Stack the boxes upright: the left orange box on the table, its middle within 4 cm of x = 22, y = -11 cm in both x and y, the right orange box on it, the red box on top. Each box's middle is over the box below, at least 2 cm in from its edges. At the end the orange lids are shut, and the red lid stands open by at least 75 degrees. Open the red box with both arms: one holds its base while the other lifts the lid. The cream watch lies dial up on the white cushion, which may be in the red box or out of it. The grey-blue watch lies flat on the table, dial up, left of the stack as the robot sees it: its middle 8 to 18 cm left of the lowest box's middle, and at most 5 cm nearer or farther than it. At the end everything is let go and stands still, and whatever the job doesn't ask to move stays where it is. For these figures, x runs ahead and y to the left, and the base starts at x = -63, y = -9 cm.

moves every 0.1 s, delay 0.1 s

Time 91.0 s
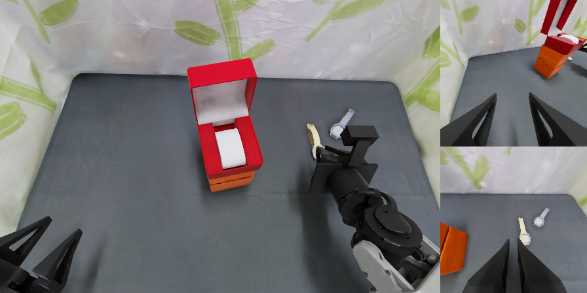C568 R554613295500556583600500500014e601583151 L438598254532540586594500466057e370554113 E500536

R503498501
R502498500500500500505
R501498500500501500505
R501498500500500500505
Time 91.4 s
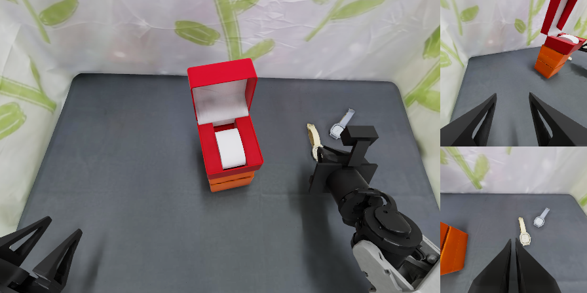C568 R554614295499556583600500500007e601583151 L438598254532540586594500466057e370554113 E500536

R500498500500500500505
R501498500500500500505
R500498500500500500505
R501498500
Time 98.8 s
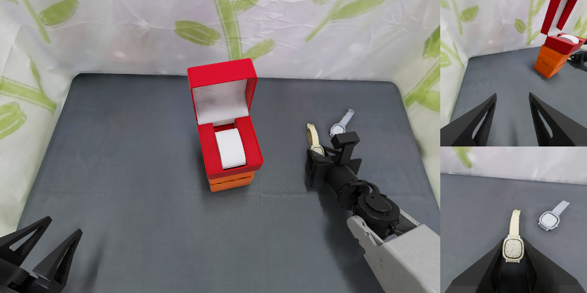C568 R562637304487555582599501516035e605580160 L438598254532540586594500466057e370554113 E500536

R502499500500500500494
R502498500500500500504
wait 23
R500496500
R500493500
R500489501
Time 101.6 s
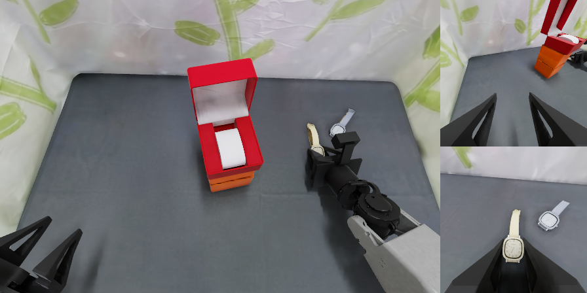C568 R562637304487555582599501516035e605580160 L438598254532540586594500466057e370554113 E500536

R500487501
R501489503
R500490504
R500492504
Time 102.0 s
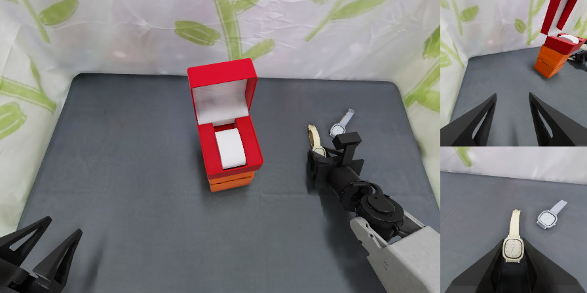C568 R562637303487557581599500516035e606580159 L438598254532540586594500466057e370554113 E500536

R500491505
R500491504
R500491505
R500494503
R500496502
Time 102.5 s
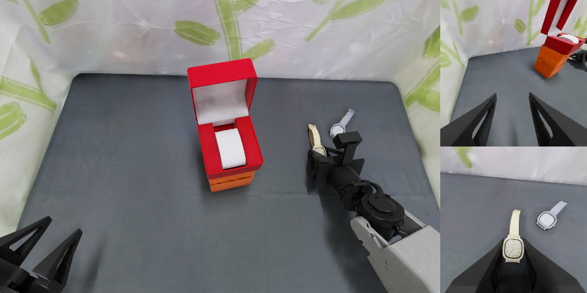C568 R562636303487556582599500516035e606580159 L438598254532540586594500466057e370554113 E500536

R500497501
R500497501
R500497501
R500498500
R500498500
R500498500
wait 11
R497487498
R494475496
R487469492
R482472488
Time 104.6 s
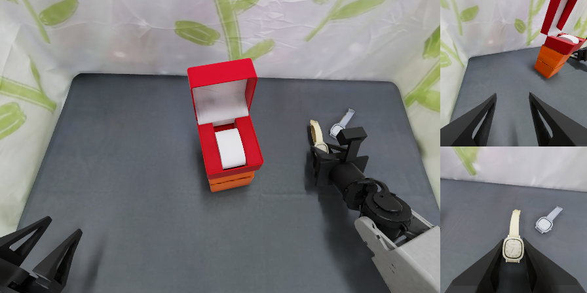C568 R561629303487555583599500515035e607579158 L438598254532540586594500466057e370554113 E500536

R477475483
R477475482499498500500
R476475483
R478474485
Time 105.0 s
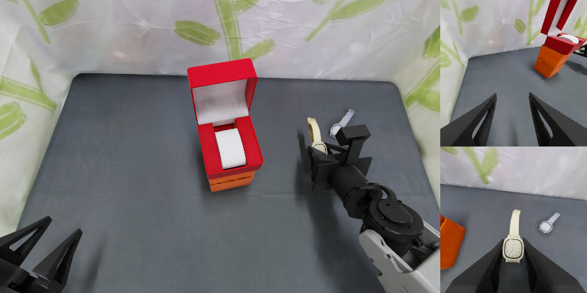C568 R554618297487555582599499516035e608579155 L438598254532540586594500466057e370554113 E500536

R478473485499499501500
R478473485
R478472485500498500500
R477473485
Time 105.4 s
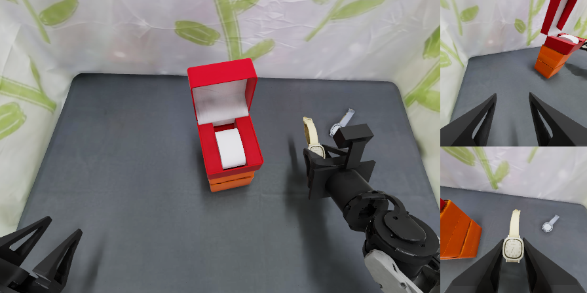C568 R547607292486556582599499517035e607579152 L438598254532540586594500466057e370554113 E500536

R477473485e489504493
R476473484499499501500e488505495
R475473484
R477472485500498501500
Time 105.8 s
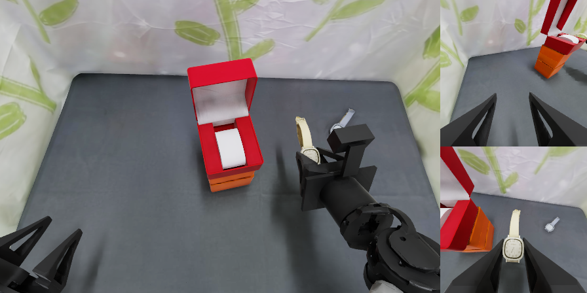C568 R539597286486556582598499518035e604581151 L438598254532540586594500466057e370554113 E500536

R477472486
R476473485
R473475485499498501500e494502507
R471475486e494502510
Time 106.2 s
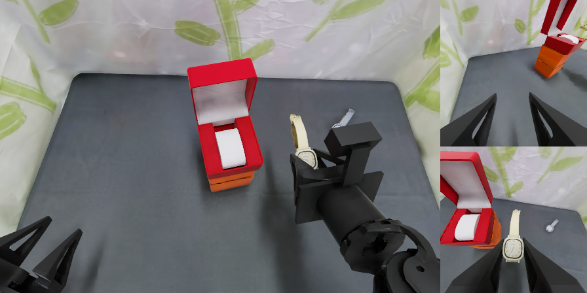C568 R532586280485556581598499518035e600583150 L438598254532540586594500466057e370554113 E500536

R469481493
R469484499
R462495503500499501500
R458504503499497502500
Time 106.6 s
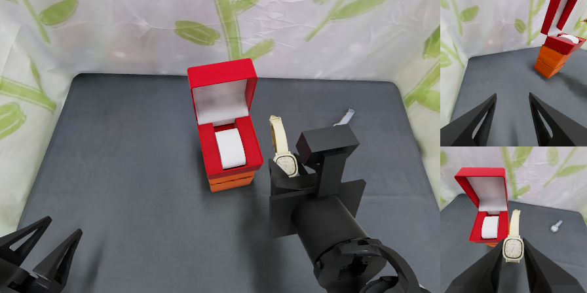C568 R520581276484556581598499520035e595585153 L438598254532540586594500466057e370554114 E500536

R477504504
R484503507
R484505509
R482506510
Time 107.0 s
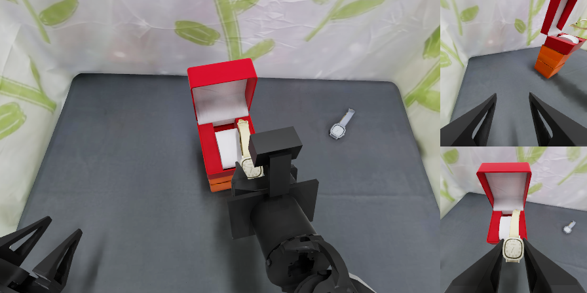C568 R510584277482557580598500522035e587588156 L438598254532540586594500466057e370554113 E500536

R485503505
R493503506
R496505507
R497506508
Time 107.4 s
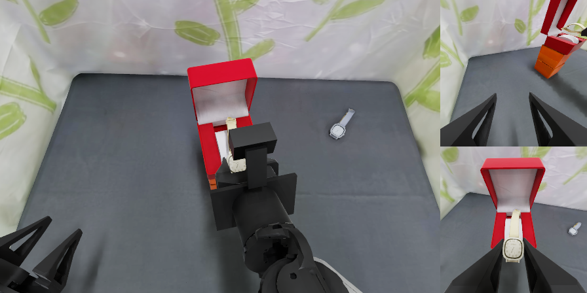C568 R506586280482557580598501522035e584589159 L438598254532540586594500466057e370554113 E500536

R497505506
R496503503
R497503502
R497505500
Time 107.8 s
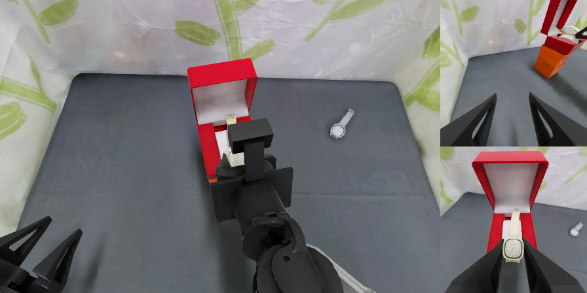C568 R506588282482557580598500521035e584589160 L438598254532540586594500466057e370554113 E500536

R498507500
R498505499
R498503499
R498501499
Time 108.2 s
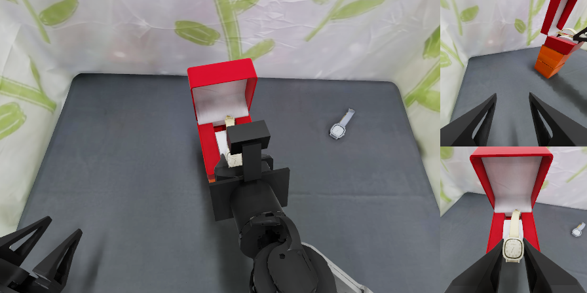C568 R506590282482557580598501521035e584589160 L438598254532540586594500466057e370554113 E500536

R498500499
R498500499
R498500499
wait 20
R500498502
R500498503
R500498504
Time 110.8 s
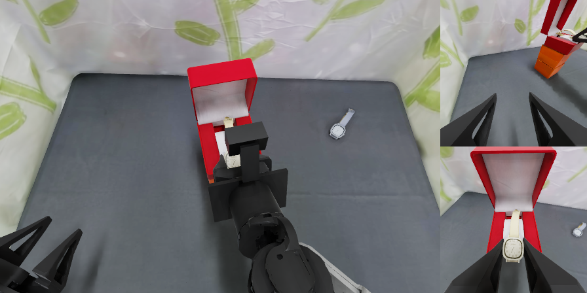C568 R505591282482557580598501522035e584589160 L438598254532540586594500466057e370554113 E500536

R500499504
R500498503
R501498502
R501499501500500500521
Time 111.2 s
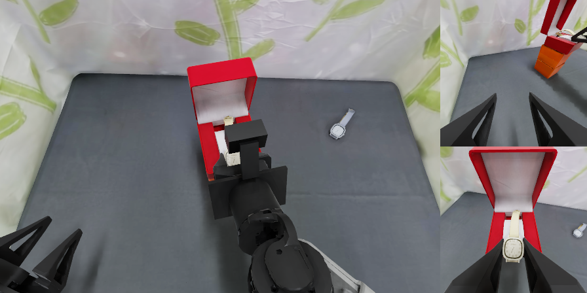C568 R505591283482557580598501522035e584589161 L438598254532540586594500466057e370554113 E500536

R501498501500500500521
R500498501500500500514
R500497501
R500498501
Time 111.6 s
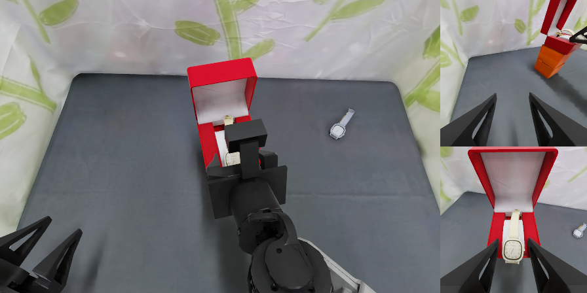C568 R505591283482557580598501522054e584589161 L438598254532540586594500466057e370554113 E500536

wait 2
R502491493
R503483486
R507475483500501500500
R512474482499502500500
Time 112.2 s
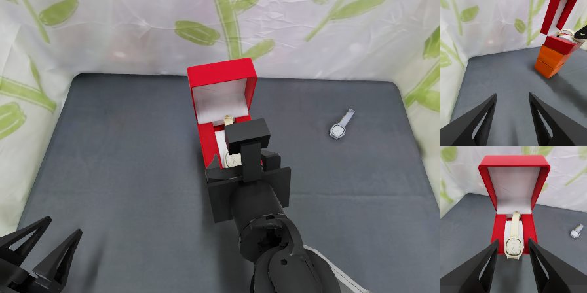C568 R506586281482557580598500522054e584589160 L438598254532540586594500466057e370554113 E500536

R520475491499505501500
R524476499499507501500
R527479504499509501500e476505492
R526481504499509501500e472506492
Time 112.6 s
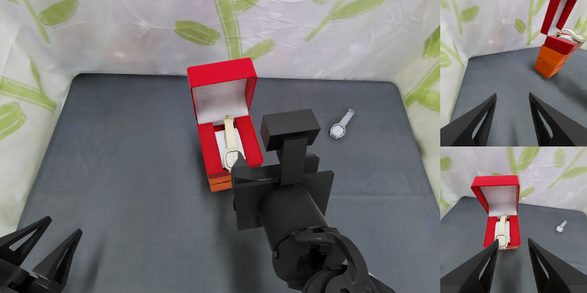C568 R515577279488558581599500514054e582590157 L438598254532540586594500466057e370554113 E500536

R526489505498510502500
R528495508498511502500
R529506511499511501500
R527516511498510500500
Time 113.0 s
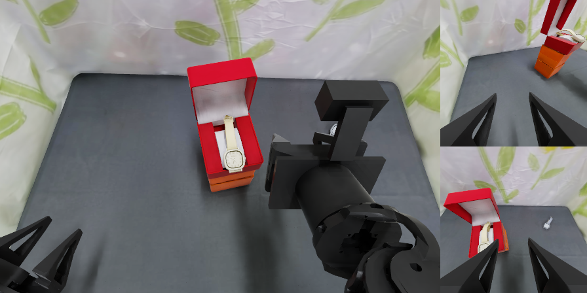C568 R527573283500558581600501499054e573592155 L438598254532540586594500466057e370554113 E500536

R523524511498509500500e485501493
R522526511498509501500e481502492
R518528510498509502500
R517528510498508501500
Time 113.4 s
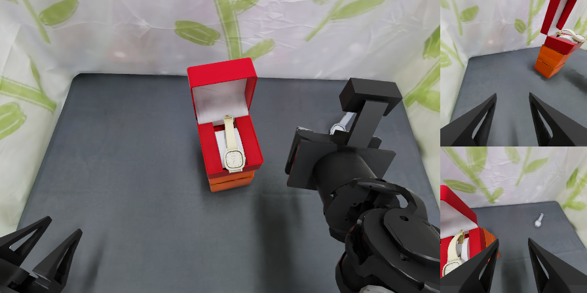C568 R537581288511560579599501486054e569593154 L438598254532540586594500466057e370554113 E500536

R520526511498508500500
R524525512498509500500e476501499
R521525513499509501500e470501500
R516527511498509502500
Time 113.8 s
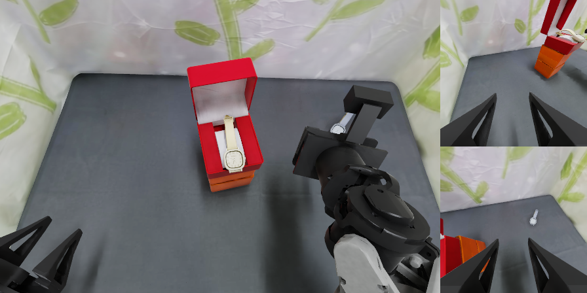C568 R547592294521561576597500474054e565593154 L438598254532540586594500466057e370554113 E500536

R514528510498508502500
R519525512499508501500e478499506
R523523513499509501500e474499509
R519524513499510501500
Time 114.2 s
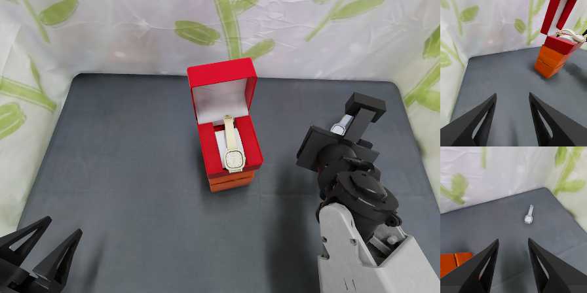C568 R556603298529563572593500463054e557594155 L438598254532540586594500466057e370554113 E500536

R512525513499508502500
R518524513498508501500
R522523513498509500500e481497516
R522522513499509500500e479496517
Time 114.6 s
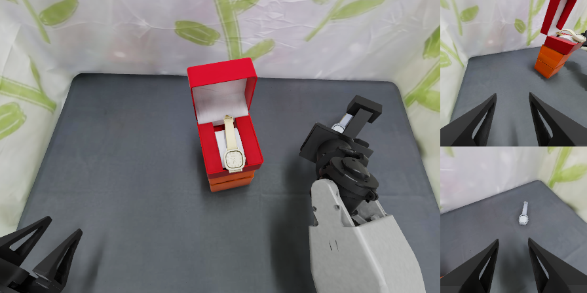C568 R563614303537565567588500452054e551594159 L438598254532540586594500466057e370554114 E500536

R507514508500505502500
R502512507500503502500
R509511508500504500500
R510513507499505500500
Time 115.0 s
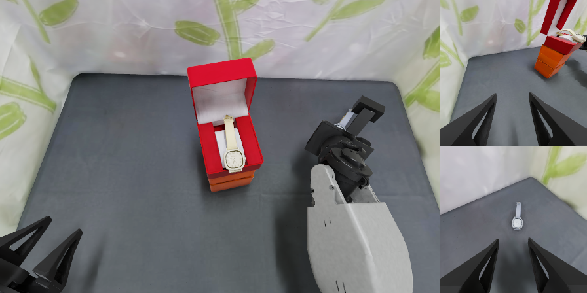C568 R568621306542565563583500445054e546593164 L438598254532540586594500466057e370554114 E500536

R509508506499504501500e489496510
R507506505500503501500e488496508
R502505505500502501500
R502505503500502500500
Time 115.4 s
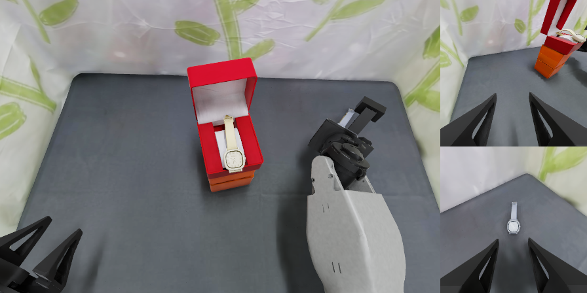C568 R572625309545566560580500440054e544593167 L438598254532540586594500466057e370554114 E500536

R503505502
R504504503500502500500
R505504503
R505502503500502500500
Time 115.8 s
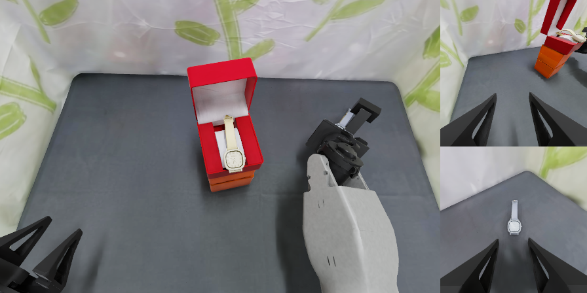C568 R573628310546566559579500439054e543592169 L438598254532540586594500466057e370554114 E500536

R503500502e494497504
Re494497502
R498499500
R498499500
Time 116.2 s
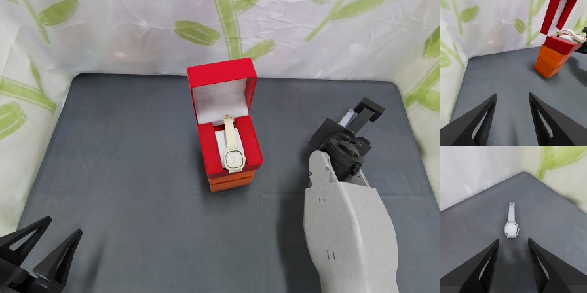C568 R575628310548566558578499437054e542592170 L438598254532540586594500466057e370554114 E500536

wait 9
R500498500
hold
R500498500
R500498500
R500498500
R500498500
R501498500
hold
hold
hold
hold
hold
R501501502
R503502504
R504503505
R504502505
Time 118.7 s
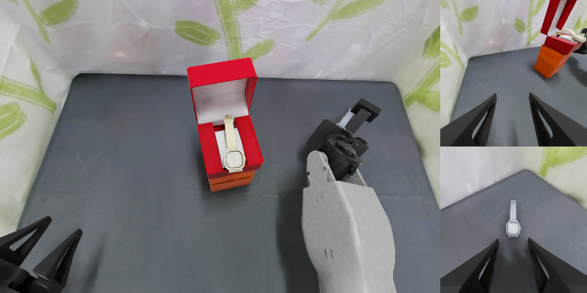C568 R574630311547567558578500438054e542592171 L438598254532540586594500466057e370554114 E500536

R505502505
R506502505
R507503505
R507502505
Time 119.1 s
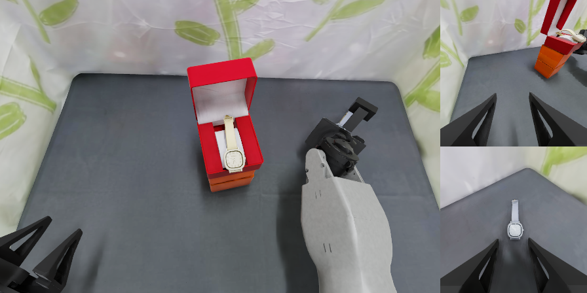C568 R574632313546567558578500438054e542592173 L438598254532540586594500466057e370554114 E500536

R506501505
R506501505
R506502505
R507503505
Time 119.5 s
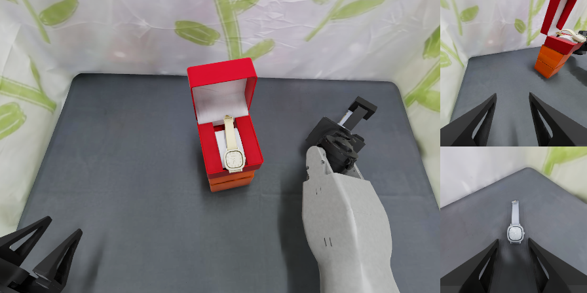C568 R575633314546567558578500438054e543591174 L438598254532540586594500466057e370554114 E500536

R507503505
R507502505
R507501506
R506501505
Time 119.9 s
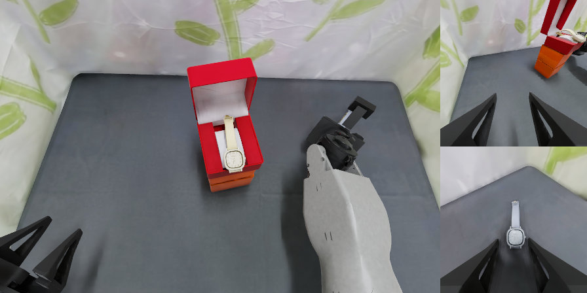C568 R577636316547567558578500438054e544591176 L438598254532540586594500466057e370554114 E500536

R506502504
R506504503
R505505503
R506504503
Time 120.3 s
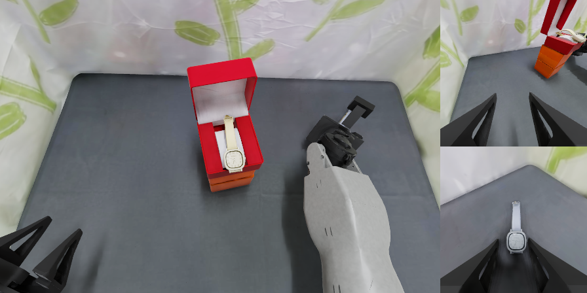C568 R578637318547566559578500438054e545591178 L438598254532540586594500466057e370554114 E500536

R500500500
R500500500
hold
hold
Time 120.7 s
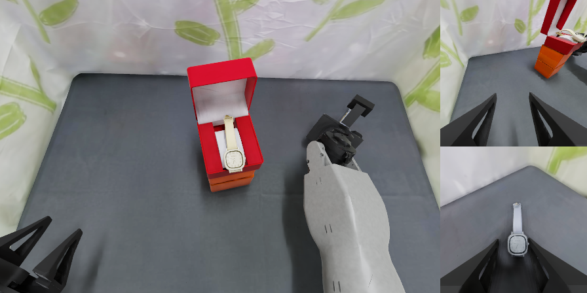C568 R578638319547566559578500438054e545591179 L438598254532540586594500466057e370554114 E500536

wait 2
R503499499
R506499499
R506499500
R507499500
R507499499500500500494
R506500499500500500494
R505499499500501500488
R504498499500501500488
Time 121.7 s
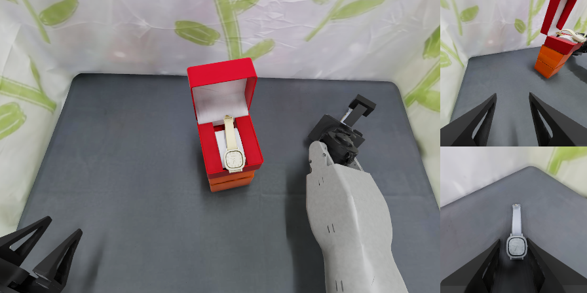C568 R579638319546566560579501438046e546591179 L438598254532540586594500466057e370554114 E500536

R503498499500501500488
R502498499500500500488
R501498500500500500488
R501498500500500500494
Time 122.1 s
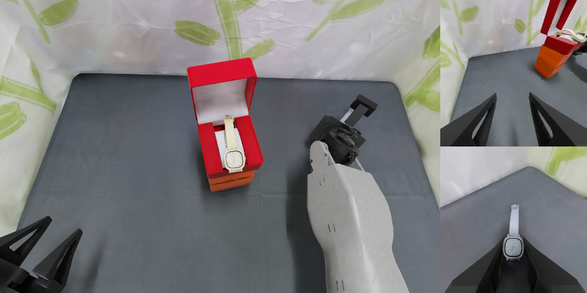C568 R580638319546566559578501438035e546591179 L438598254532540586594500466057e370554114 E500536

R501497500500500500494
R501495500500500500494
R501493500500500500504
R501491500
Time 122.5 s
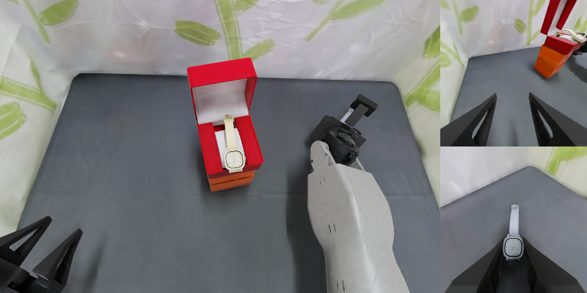C568 R580638319546566559578501438034e546591179 L438598254532540586594500466057e370554114 E500536

R500488501
R499491501
R499495500
R499498500
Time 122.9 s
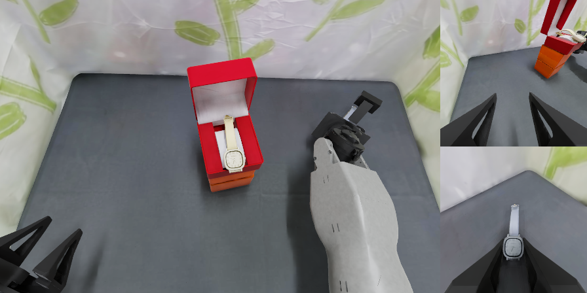C568 R580635319547566559578500438035e546591179 L438598254532540586594500466057e370554114 E500536

R499498500
R499498500
R499498500
R499498500
R499498500
R499498500
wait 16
R495491493500499500500
R490484487500498500500
R483488478500493500500
R476497473500489500500
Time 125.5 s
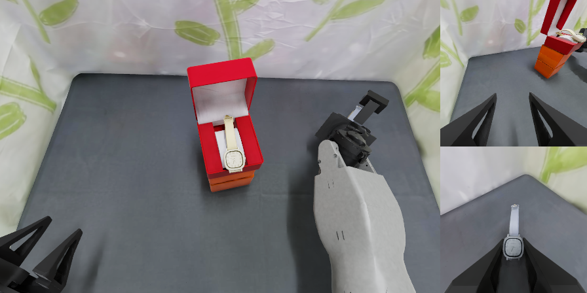C568 R580630316546565560579500439035e546592175 L438598254532540586594500466057e370554114 E500536

R475503468500487500500
R481505466499488500500
R484503467499488499500
R484500470499488499500
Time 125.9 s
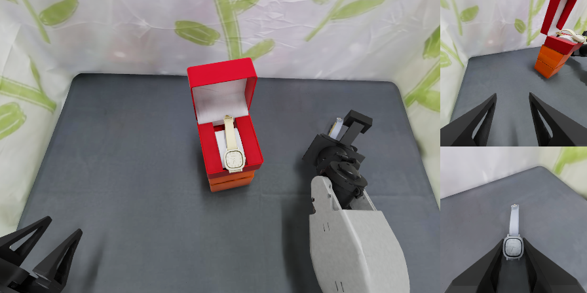C568 R568631304534566567589501454035e549594159 L438598254532540586594500466057e370554114 E500536

R480500470499488499500
R478499471500488499500
R479500470500487500500e528495465
R481501469500487499500e531493466
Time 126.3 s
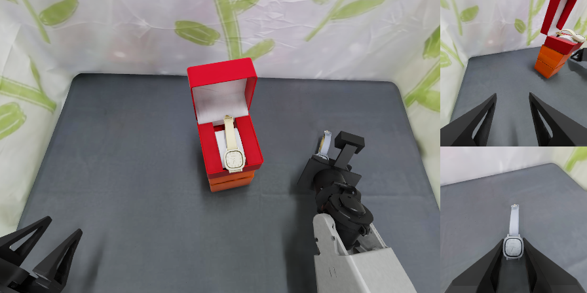C568 R560630293522566572595501470035e557594146 L438598254532540586594500466057e370554114 E500536

R484502468499488499500
R483501469499488499500
R479499470500487499500
R479499470500487499500
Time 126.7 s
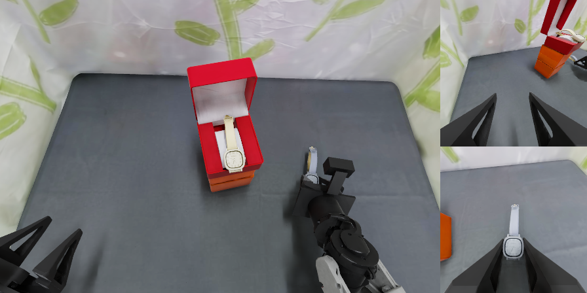C568 R552631281509566575599501487035e568591134 L438598254532540586594500466057e370554114 E500536

R481500470500488499500
R481500471500488499500
R479499471500487500500
R480499470500487500500
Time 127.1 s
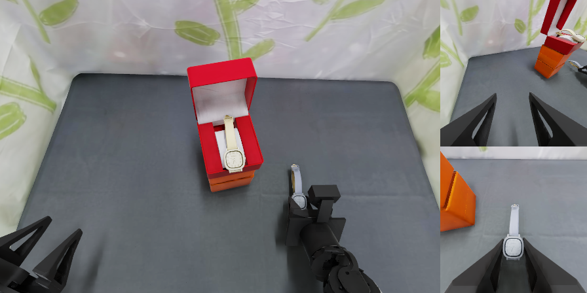C568 R543631270496566575600501505035e577587125 L438598254532540586594500466057e370554114 E500536

R481499471500488499500
R479500471499488499500
R475500474500487499500e525487492
R473499477500487499500e523489496
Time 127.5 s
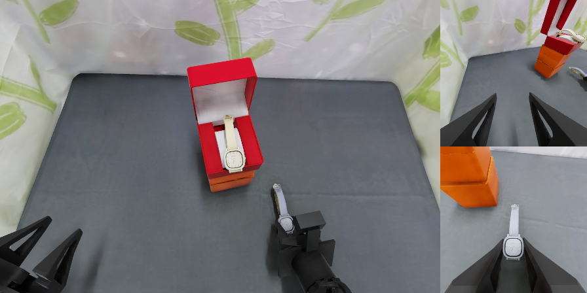C568 R534631258483566573598501522035e586583120 L438598254532540586594500466057e370554114 E500536

R473499481500488499500
R471497485500489500500
R467498489500490500500
R465497493500490500500
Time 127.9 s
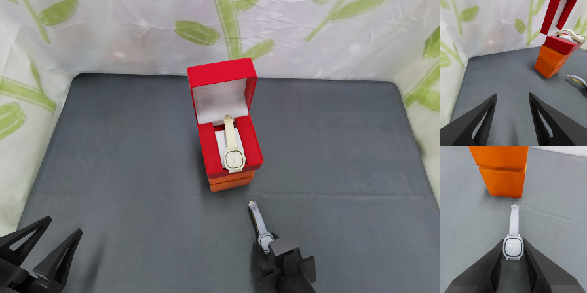C568 R522632249472567569593501537035e592581119 L438598254532540586594500466057e370554114 E500536

R466496501501491500500
R467496505501492500500
R467497508501494500500
R466498510501495500500
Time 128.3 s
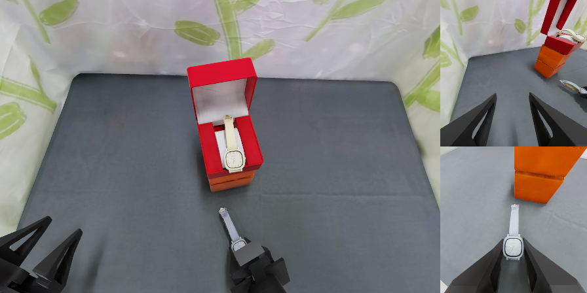C568 R508631247464567565588500548035e591583124 L438598254532540586594500466057e370554114 E500536

R464497514
R465497517
R468496522500501501500
R469497525500503500500
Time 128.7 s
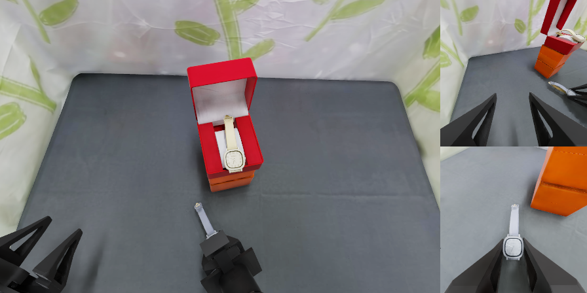C568 R495632251461567564586501552035e582587131 L438598254532540586594500466057e370554114 E500536

R472497529501505500500
R473497530501506501500
R476497532500508501500
R478498533500509501500
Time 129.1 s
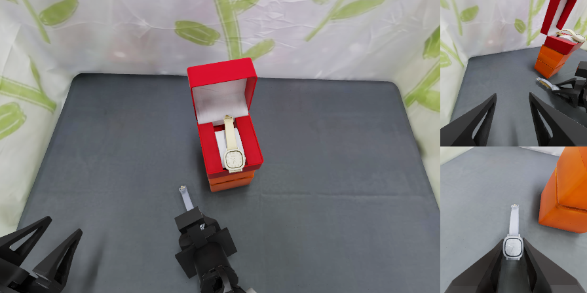C568 R485633261467567567589500545035e569592137 L438598254532540586594500466057e370554114 E500536

R484496521501505501500e480502519 Le500499500
R487496520501505501500
R492499523501506500500
R495501516500504499500e490500516 Le500499500
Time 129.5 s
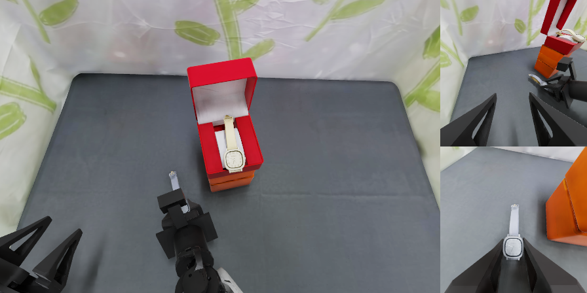C568 R479633269472567569593500537035e558593143 L438598254532540586594500466057e370554114 E500536

R489495512500502501500
R490497513501502501500
R494503515500504500500
R494504512500503500500
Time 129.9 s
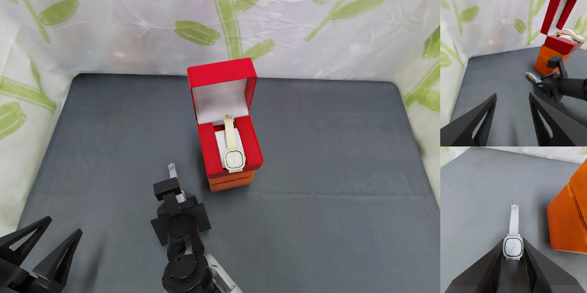C568 R476635274476567570595500533035e554594148 L438598254532540586594500466057e370554114 E500536

R493499507e499499511 Le500499500
R496498507501501500500
R498499508
R499503505
